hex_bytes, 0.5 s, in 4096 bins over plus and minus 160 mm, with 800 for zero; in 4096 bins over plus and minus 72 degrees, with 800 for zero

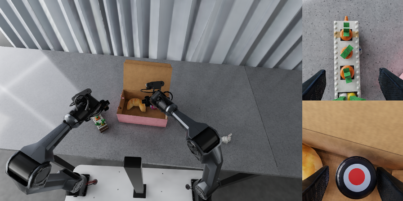R 40 765 517, -6 84 54, 99 -2 13, 60. L -254 720 413, -22 91 36, 81 -4 58, 69. Camera 834, 2 83 56, 100 -3 0

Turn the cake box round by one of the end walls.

777A5F4C075F82E9006598007FC7FD7FE8078034D5
